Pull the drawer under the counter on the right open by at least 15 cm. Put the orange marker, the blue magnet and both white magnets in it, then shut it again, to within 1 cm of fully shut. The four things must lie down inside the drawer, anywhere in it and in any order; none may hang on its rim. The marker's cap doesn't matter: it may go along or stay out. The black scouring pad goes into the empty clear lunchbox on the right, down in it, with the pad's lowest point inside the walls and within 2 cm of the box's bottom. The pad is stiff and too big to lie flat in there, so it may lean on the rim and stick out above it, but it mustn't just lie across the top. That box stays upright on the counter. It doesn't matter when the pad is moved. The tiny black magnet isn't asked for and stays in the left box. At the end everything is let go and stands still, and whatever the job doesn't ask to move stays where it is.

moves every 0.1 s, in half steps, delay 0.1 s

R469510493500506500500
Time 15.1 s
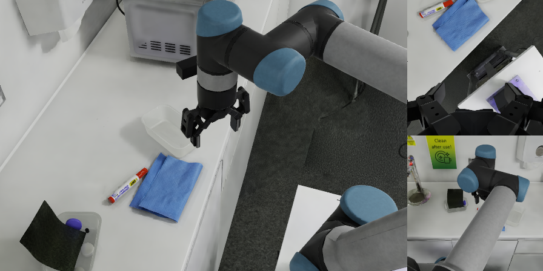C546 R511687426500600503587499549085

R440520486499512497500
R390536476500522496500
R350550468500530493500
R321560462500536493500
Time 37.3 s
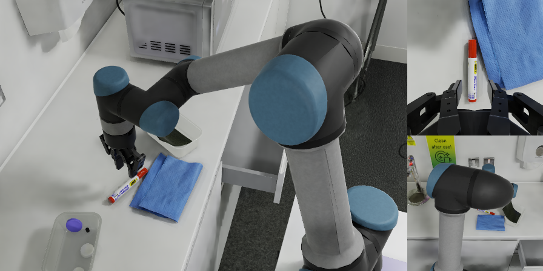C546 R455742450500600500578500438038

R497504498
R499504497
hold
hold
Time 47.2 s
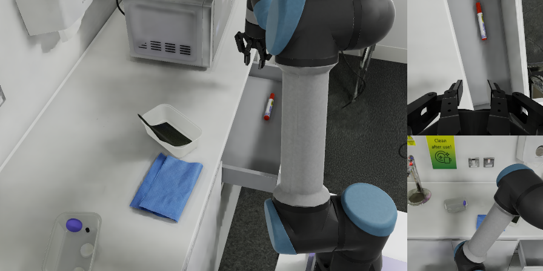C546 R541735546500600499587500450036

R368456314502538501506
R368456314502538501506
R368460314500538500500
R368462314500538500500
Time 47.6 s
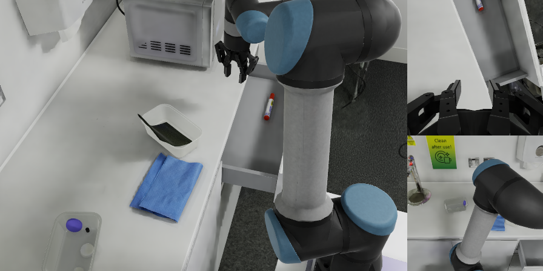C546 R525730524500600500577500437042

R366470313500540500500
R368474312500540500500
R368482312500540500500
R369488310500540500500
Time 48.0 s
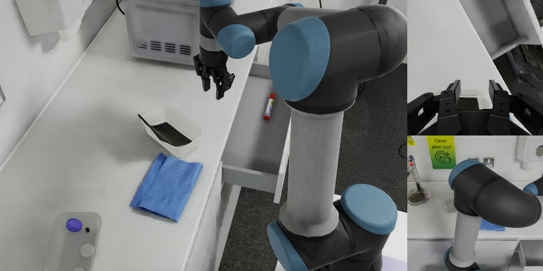C546 R508726502500600499566500425042

R369492310500538500500
R369496310500538500500
R369498310500538500500
R368500312500540500500
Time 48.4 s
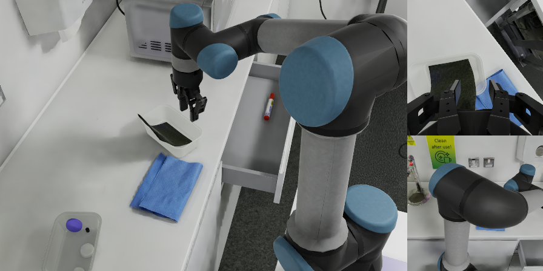C546 R491725480500600499553499415042

R368508312502540501500
R369514313502540501500
R368526314502540501500
R370536315500540500500
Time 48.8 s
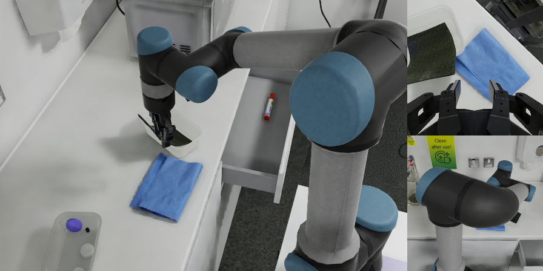C546 R475727457500600500538500407042

R369546317500538500500
R369554320500538500500
R368558322500538500500
R368562322500540500500
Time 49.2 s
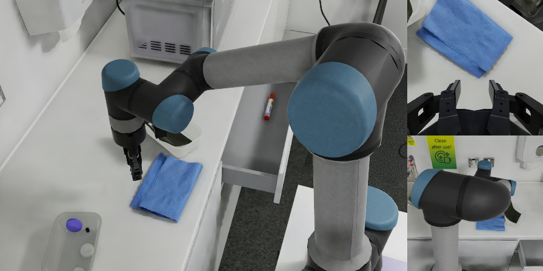C546 R459732435500600500522499403042

R373562329502538501500
R377560334502536501500
R394552356502532501500
R410546376500528500500
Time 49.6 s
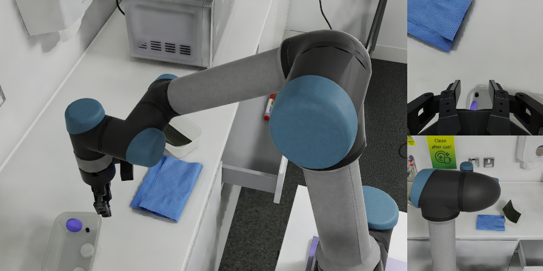C546 R444740415500600500507500400042

R434532409500520500500
R453522435500514500500
R470514460500508500500
R483506478
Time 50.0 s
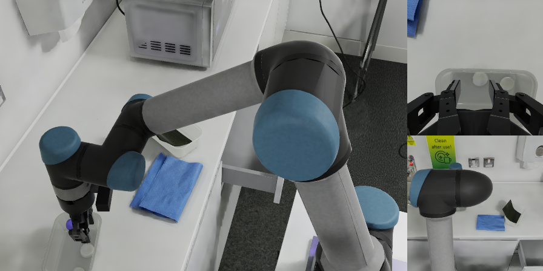C546 R437744404501600500499500400042

R490504489
R496500495
R497500498
hold
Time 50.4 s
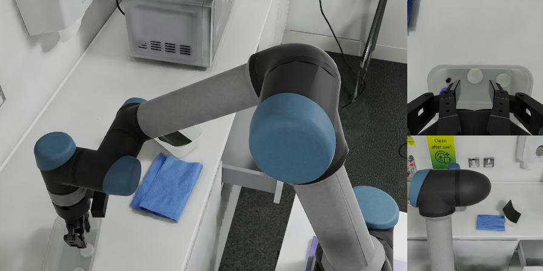C546 R436744403501600500498500400042

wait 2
R500524500
R498550499
R498572499499502502500
R499588497
R501582498
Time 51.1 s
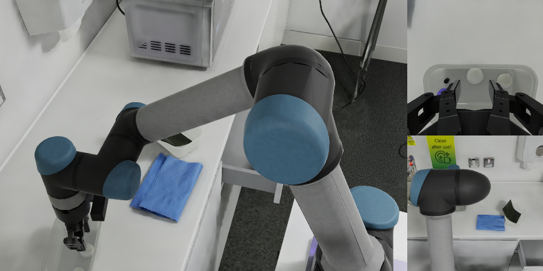C546 R435750403500600500497500400042

R503572499
R503550499
R506532499
R506518499
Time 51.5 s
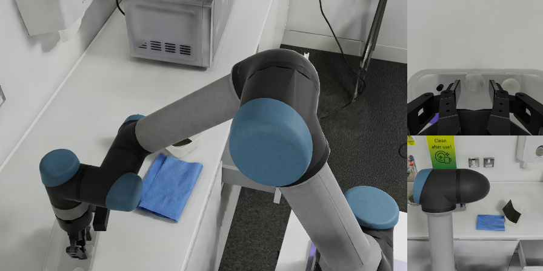C546 R434757403499600500497500400042

R506512499
R506508499501500498460
R506506499501500498460
R506504499501500498460
